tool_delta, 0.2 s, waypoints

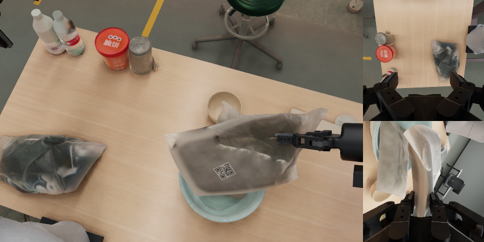R 225 642 214, -87 45 22, -50 -78 -37, 23. L -250 389 323, 1 100 2, -30 2 -96, 85. Camera 872, 0 93 37, 100 0 0

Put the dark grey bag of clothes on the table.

R500502498500499499478 L500500500500500500500
